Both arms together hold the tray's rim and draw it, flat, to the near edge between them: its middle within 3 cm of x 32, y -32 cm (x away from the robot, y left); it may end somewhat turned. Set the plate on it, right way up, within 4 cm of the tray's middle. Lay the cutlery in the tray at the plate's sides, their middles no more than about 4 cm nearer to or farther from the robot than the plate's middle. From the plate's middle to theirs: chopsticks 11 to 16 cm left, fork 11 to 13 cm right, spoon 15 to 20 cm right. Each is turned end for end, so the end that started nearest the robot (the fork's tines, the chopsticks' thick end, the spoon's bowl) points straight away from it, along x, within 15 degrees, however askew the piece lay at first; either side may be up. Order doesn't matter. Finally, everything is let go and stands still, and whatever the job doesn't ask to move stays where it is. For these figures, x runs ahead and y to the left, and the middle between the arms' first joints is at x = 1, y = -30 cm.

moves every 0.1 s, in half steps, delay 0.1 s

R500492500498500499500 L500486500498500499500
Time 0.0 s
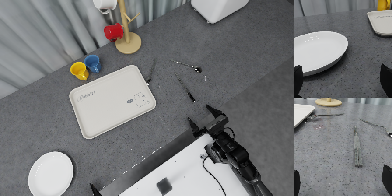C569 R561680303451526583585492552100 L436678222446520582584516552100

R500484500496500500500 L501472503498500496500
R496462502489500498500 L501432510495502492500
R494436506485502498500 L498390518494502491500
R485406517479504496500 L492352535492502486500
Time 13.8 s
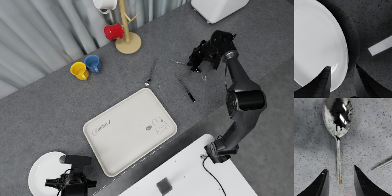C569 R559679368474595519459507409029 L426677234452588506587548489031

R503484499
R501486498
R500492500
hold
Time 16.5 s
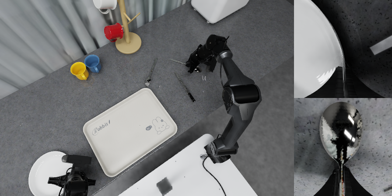C569 R559690371474596514458502409005 L422687234451587505586549488004

R501504494 L501492503
R502490497500498500496 L501486503
R500458493504498500496 L501468503502500501497
R497426493510496499496 L499450502501502506497
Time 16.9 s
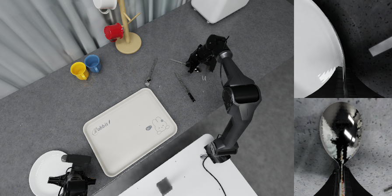C569 R559690371474596514458502409005 L422687235452588506587548490004

R461416471519466493496 L500426500500504507497
R430412454525436487496 L505410503502508508497
R402428430529406480496 L533430527500528507497
R390448411527392475496 L557456552500546504497
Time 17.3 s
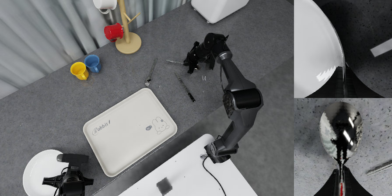C569 R551681366475595516479511403005 L423677236450586507586550489004

R398460399528384473496 L579480570499560502497
R404464396530382474496 L589488576499566502497
R420464394531382477496 L598494577501570503497
R427466394531382477496 L605494577503570502497
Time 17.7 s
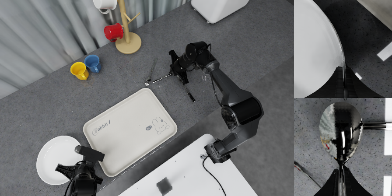C569 R532677348477596513546522414005 L435674245455587520578549462004

R437468393533382478496 L611494571503570502497
R442470392533382478496 L616492564506568501497
R454472392533382480496 L621490556506568501497
R463472393533382480496 L624490551507568500497
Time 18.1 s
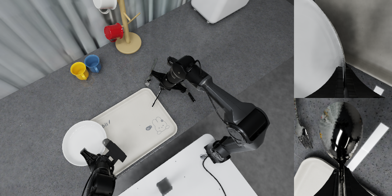C569 R520673328478597512591524468005 L453675255465587534559549436004

R473476399532388482496 L622488542509564501497
R481478406532392482496 L620488534510560499497
R490496428525414482496 L608492527511552497497
R495510450518432483496 L597496522511546497497
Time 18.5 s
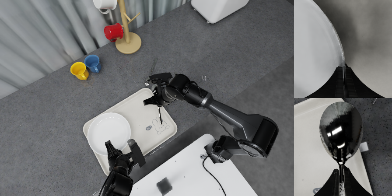C569 R514671309478597512593517534005 L471676260477587543534549420004

R499532478507462481496 L571510518511534497497
R501546498498482480496 L552522515509524496497
R503556511494496480496 L530532512507516497497
R503564514492500479496 L517534510508510498497
